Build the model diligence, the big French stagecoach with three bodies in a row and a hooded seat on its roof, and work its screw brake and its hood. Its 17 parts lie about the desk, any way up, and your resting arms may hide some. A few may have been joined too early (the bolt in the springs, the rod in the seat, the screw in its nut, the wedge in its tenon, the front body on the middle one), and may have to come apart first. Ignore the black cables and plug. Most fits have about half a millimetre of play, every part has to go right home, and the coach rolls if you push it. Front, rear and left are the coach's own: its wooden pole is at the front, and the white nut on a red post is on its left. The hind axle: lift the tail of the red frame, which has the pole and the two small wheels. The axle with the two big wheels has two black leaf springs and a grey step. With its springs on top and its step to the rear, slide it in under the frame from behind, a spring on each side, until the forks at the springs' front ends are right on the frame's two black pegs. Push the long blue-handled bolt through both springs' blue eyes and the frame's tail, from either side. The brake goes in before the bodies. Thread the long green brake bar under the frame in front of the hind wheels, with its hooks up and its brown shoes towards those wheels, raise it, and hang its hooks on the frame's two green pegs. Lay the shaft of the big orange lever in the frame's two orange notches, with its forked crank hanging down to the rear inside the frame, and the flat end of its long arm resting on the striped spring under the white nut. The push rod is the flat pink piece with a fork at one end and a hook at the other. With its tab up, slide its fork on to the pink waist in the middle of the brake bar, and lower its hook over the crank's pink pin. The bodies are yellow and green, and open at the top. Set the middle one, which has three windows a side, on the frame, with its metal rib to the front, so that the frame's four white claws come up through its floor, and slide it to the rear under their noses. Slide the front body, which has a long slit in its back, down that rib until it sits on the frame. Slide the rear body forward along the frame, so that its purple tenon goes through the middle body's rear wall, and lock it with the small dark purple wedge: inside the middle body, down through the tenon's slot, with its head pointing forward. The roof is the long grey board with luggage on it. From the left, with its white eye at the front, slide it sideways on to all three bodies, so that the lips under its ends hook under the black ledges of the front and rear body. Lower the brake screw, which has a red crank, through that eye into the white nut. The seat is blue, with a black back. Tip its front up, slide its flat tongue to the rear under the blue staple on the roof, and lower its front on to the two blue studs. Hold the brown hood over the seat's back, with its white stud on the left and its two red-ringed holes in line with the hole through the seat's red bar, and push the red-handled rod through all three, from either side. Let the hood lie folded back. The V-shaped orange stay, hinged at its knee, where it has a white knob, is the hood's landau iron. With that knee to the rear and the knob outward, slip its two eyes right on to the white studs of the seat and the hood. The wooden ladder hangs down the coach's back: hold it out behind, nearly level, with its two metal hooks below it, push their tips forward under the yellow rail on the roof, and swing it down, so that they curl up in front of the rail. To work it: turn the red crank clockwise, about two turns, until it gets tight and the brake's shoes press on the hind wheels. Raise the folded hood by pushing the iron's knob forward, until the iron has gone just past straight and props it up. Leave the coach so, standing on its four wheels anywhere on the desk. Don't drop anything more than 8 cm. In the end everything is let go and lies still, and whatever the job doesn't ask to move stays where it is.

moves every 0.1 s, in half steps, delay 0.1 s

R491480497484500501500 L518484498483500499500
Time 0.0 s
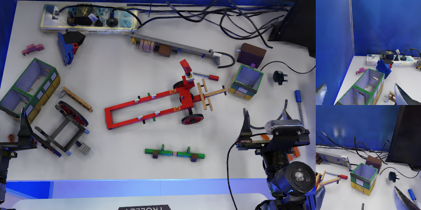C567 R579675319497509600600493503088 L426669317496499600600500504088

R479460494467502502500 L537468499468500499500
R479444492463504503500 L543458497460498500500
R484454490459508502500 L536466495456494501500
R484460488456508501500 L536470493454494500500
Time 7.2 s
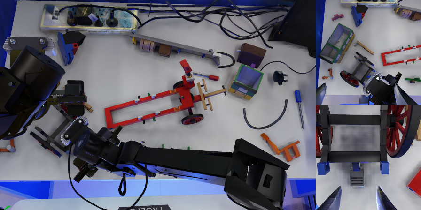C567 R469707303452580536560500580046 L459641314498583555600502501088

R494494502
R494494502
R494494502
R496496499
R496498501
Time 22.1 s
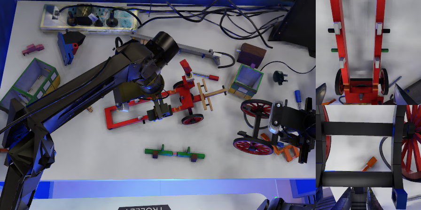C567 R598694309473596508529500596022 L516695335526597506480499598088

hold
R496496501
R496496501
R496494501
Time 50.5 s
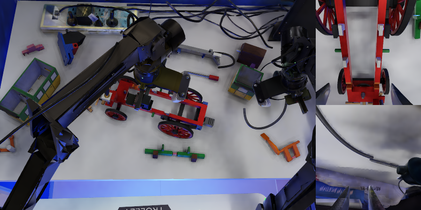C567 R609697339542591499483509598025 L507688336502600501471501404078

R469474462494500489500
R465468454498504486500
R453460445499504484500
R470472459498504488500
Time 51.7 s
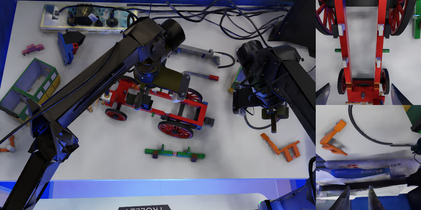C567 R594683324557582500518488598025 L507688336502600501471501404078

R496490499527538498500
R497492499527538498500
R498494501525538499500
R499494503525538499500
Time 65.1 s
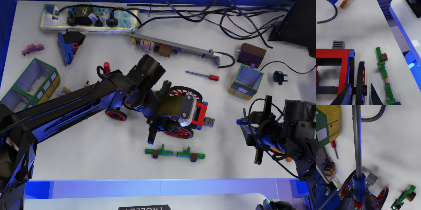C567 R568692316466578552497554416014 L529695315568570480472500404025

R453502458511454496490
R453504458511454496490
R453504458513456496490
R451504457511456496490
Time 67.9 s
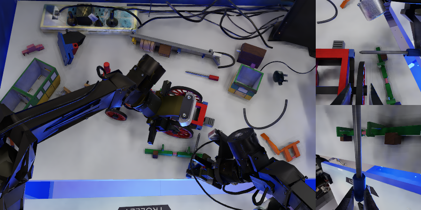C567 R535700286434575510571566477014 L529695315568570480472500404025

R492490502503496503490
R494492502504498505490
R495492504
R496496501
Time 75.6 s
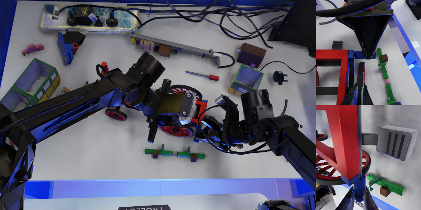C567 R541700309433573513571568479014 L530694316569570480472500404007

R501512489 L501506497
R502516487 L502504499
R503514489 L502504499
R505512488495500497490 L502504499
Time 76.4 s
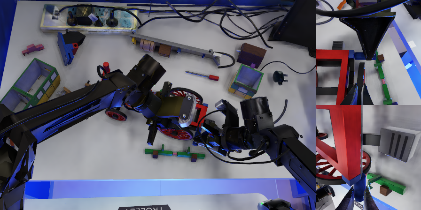C567 R540701307433573516570569480014 L529694314568570478470499405007

R493510458491496499490 L500502515504496501493
R492510454492496500490 L502502518506494500493
R492510461490494501490 L501502523506492500493
R491510463490492501490 L501500529509492501493
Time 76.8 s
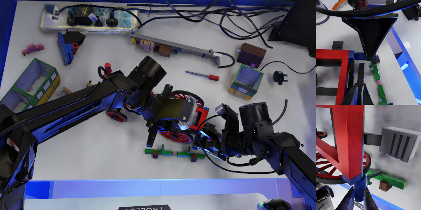C567 R540701304434573518570568480014 L529694312568569474468497405008

R489508459490492501490 L501500531509490501493
R488508456490492501490 L502500533511490501493
R488508456489492504490 L503500535510490499493
R487508454489492504490 L504500539512490498493
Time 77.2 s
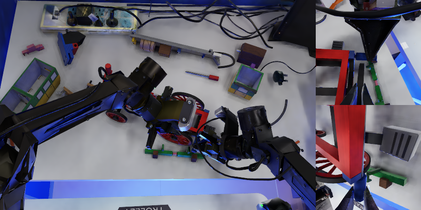C567 R539701302435574519571568480015 L529694311567569473467495406008

R489508459489492504490 L504498539513490500493
R491508465489492504490 L502498541513490500493
R492508469489492504490 L502500541513488500493
R492508469489490504490 L502500541513488500493
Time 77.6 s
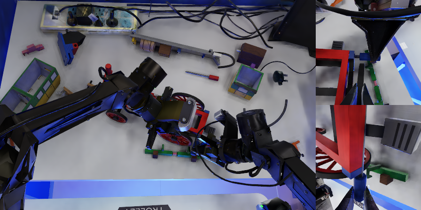C567 R539701301435573519571568480015 L529694310567569472467494406008

R493508471488492502490 L502498541515490500493
R493508471488492502490 L502498541515490500493
R494508473489492504490 L502500541515490500493
R494506475489492504490 L502498541515490500493
R494506475489494504490 L502498541514490498493
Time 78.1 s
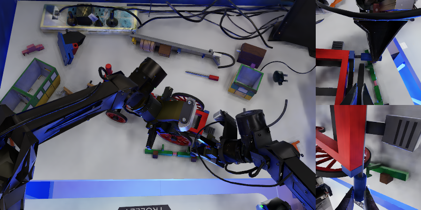C567 R539701300435573518571568480015 L529694310567569472467494406008

R494506475490494503490 L504498541514490498493
R496506474490494503490 L504498541515490500493
R497506476490494503490 L502498541515490500493
R495506477490494501490 L502498541515490500493
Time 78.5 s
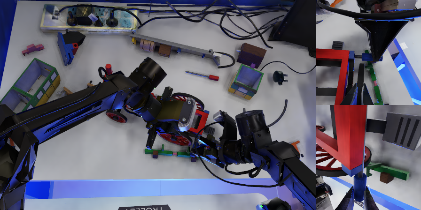C567 R538701300434573518571568481015 L529694310567569472467494406008

R495506478490494501490 L502498541515490500493
R495506478490496503490 L502498541515490500493
R498506482492496500490 L502498541515490500493
R499506484492496500490 L504498541515490500493
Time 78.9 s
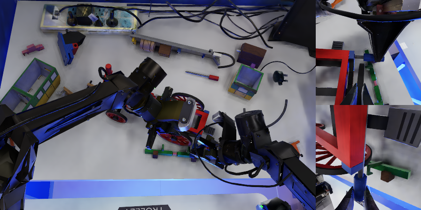C567 R538701299434573516570568481015 L529694310567569472467494406008

R499506484492498500490 L502498541515490500493
R500506487494498500490 L502498541515490500493
R504506492 L502498541515490500493
R505506496 L504498541515490500493
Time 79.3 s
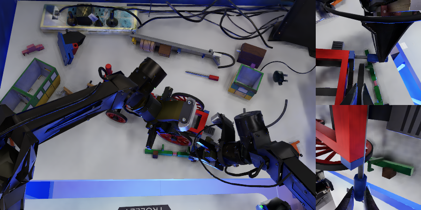C567 R537701297432572513570569481015 L529694310567569472467494406008

R506506498 L504498541515490500493
R504506501 L502498541515490500493
R505506503 L502498541515490500493
R506506505 L502498541515490500493
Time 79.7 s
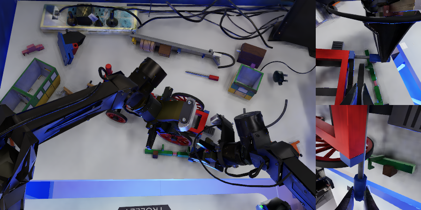C567 R537701297431572512569569481015 L529694310567569472467494406008

R506504505 L502498541515490500493
R508504504 L502498541515490500493
R508504504 L502498541515490500493
R506506506503504495490 L500498534513492500493
R509506510504504492490 L496498522506494500493
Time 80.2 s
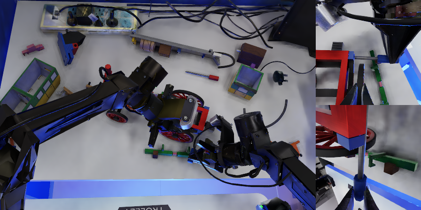C567 R536701295430571510568570480015 L530694314568569478470498404008

R510508512504506492490 L495498510
R512508511504506492490 L495500506
R510506512502506493490 L497500503
R507506508501504496490
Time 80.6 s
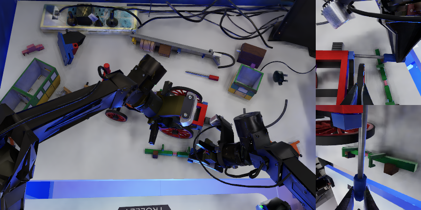C567 R537701296431572511569569481015 L530694315569570479472499404007

R506504505
R504502501
hold
hold
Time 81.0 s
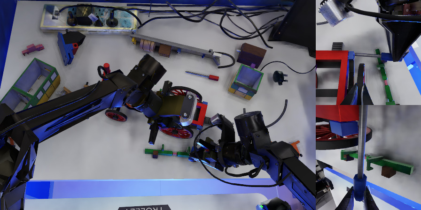C567 R537702297432572512570569480015 L530694315569570479472499404007

hold
hold
hold
hold
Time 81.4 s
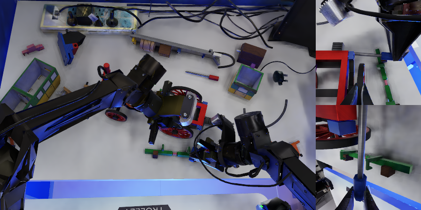C567 R538702297432573512570568480015 L530694315569570479472499404007

R495502485
R490500469
R490502461
R491502463
R492502475
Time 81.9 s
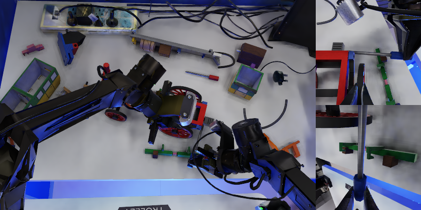C567 R536701291432573513570569481015 L530694315569570479472499404007

R494502481
R497502482497500499490
R496502480
R498502486
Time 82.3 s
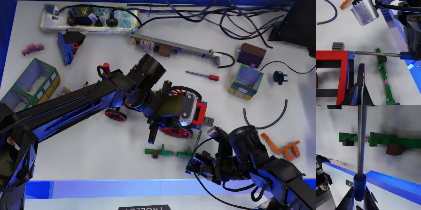C567 R535701288432573512570569482015 L530694315569570479472499404007

R498494492497494497490
R497486497496486495490
R495486497499488498490
R496494495500494500490
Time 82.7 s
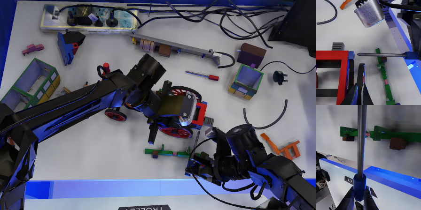C567 R534699287434574508573567485015 L530694315569570479472500404007

R498500494
hold
hold
hold
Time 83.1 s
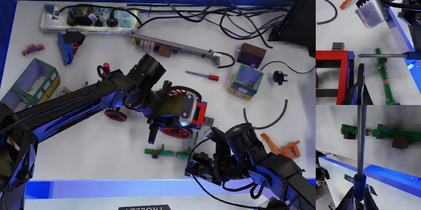C567 R534699286434575507573567485014 L530694315569570479472500404007

hold
R498500501499500498490
R502500506
R504500513
R504502513
R502500512
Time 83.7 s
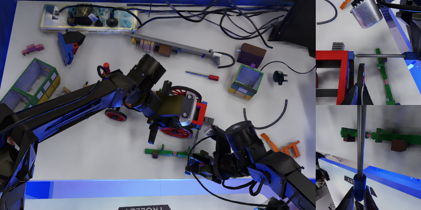C567 R534699288435576507574565484014 L530694315569570479472500404007

R502498512
R502498514
R502498514
R502498514
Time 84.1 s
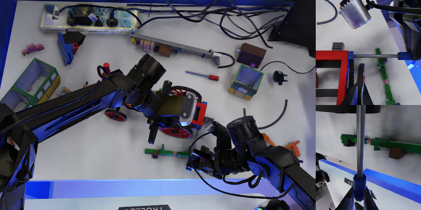C567 R535699291435575507574565484014 L530694315569570479472500404007

R502498512
R504498511
R502498506
hold
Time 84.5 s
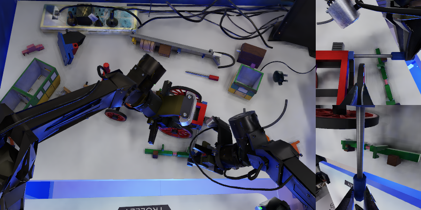C567 R536699293435575507574565484014 L530694315569570479472500404007

hold
hold
R501498510
R502498520498500501490
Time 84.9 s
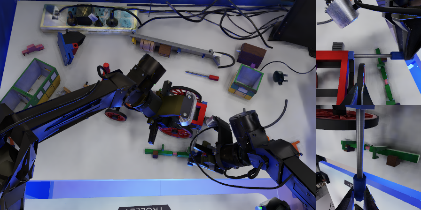C567 R536699294435575506574565484014 L530694315569570479472500404007

R504500526
R506500525
R505500523
R505500523500500500490
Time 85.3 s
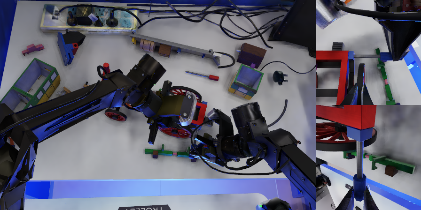C567 R537699299435576506574565483014 L530694315569570480472500404007

R505500523
R506500525
R504500520
R505500517
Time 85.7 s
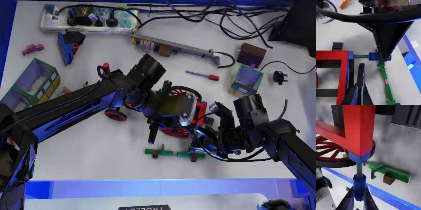C567 R538699304435575506574565482014 L530694315569570480472500404007

R506500519
R504500520
R504500520
R504500520
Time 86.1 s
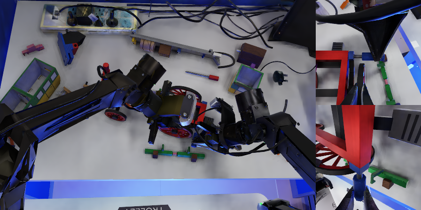C567 R539699306434575505574565482014 L530694315569570480472500404007

R506500519
R506500519
R504500520
R503500518
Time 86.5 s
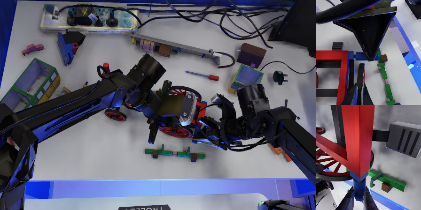C567 R540699309434575505573565482014 L530694315569570480472500404007

R504500511
R504500511
R503500510505502496490
R503500510505502496490
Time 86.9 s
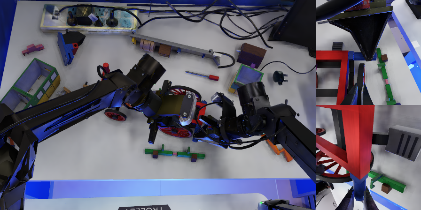C567 R540699309434575504573565482014 L530694316569570480472500404007

R503500510505502496490
R503500510506502498490
R502500506
R501500502
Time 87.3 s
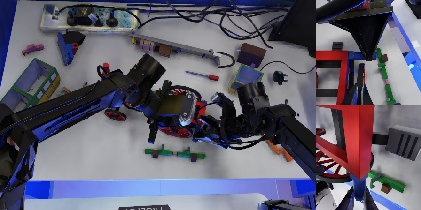C567 R540699309434575505574565482014 L530694316569570480472500404007

hold
hold
hold
hold
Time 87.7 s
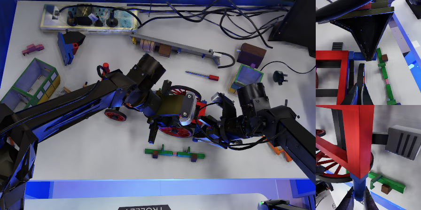C567 R540699309435576506574565482014 L530694316569570480472500404007

hold
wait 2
R500500500502500499514
R500500500502500499513
R500500500498500501509
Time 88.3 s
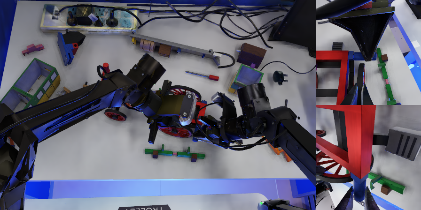C567 R540699311435576510574565485025 L530694316569570480472500404007

R500504487490500501500
R498504486492500500500
R496502489494500502500
R512484492
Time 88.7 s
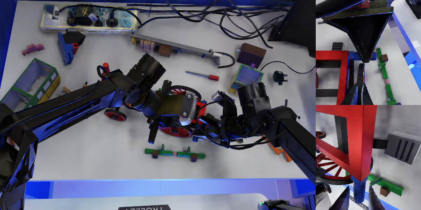C567 R540699310436576508574565484026 L530694316569570480472500404007

R527466492
R536456493
R537454491
R522474491
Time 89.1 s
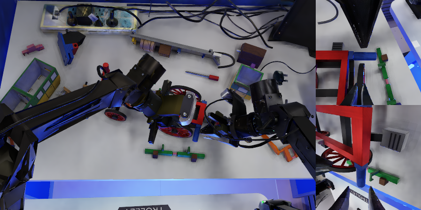C567 R546693310435576508574565482026 L530694316569570480472500404007

R506490492
R498498494
hold
hold
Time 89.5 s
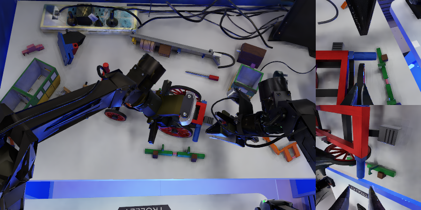C567 R548691309435576507574565482026 L530694316569570480472500404007

hold
L499500498500500500514
L499500498500500500514
L500498500500500500510
L509488508505500494500
L511488507505500494500
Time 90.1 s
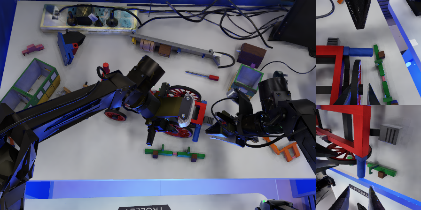C567 R548691309435576507574565483026 L528696315567571479472497404020

L508490506505500494500
L505492503
L489478506
L471466507
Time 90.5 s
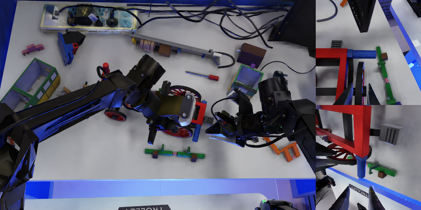C567 R547691309435576507574565483026 L529695316568571480472500404020

L461456510
L459454509
L473470502
L490486495
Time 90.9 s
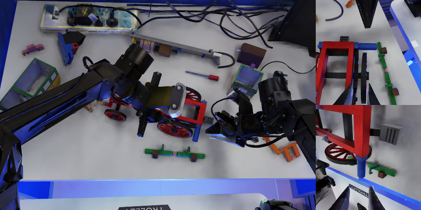C567 R547691309435576507574565483026 L522687319569570482474501404020

L500496492
L500496494
L500496494
L500496494
L501498496
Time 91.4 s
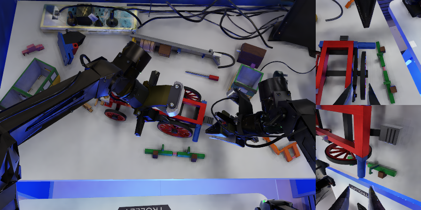C567 R547691309435576507574565483026 L522687318568570481473500404020

hold
hold
hold
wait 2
R501502504508492498512 L490472503501496502512
